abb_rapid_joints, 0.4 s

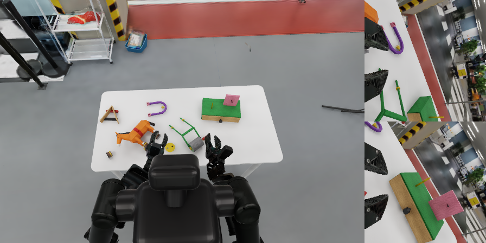R joints 33 -11 8 -130 -36 8 -24, 417 -210 139, 95 -6 -32, -20 -87 -45, 36. L joints 21 21 -25 -137 -4 35 12, 429 86 161, 92 -23 -31, -31 -93 -23, 34. Camera -96 -15 1280, 47 -2 -88, -3 -100 0
T_ROB_R: MoveAbsJ [33.3,-10.6,7.7,-130.2,-36.4,8.1,-23.9], vmax, fine, tool0;
T_ROB_R: g_MoveTo 35.8;
T_ROB_L: MoveAbsJ [21.3,20.7,-24.9,-137.2,-4.0,35.1,11.7], vmax, fine, tool0;
T_ROB_L: g_MoveTo 34.4;

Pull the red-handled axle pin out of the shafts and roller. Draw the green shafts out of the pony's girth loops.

T_ROB_R: MoveAbsJ [29.9,-9.6,10.5,-130.5,-47.1,10.0,-35.9], vmax, fine, tool0;
T_ROB_R: g_MoveTo 34.4;
T_ROB_L: MoveAbsJ [8.2,21.2,-32.8,-138.2,-6.0,54.4,3.9], vmax, fine, tool0;
T_ROB_L: g_MoveTo 33.9;
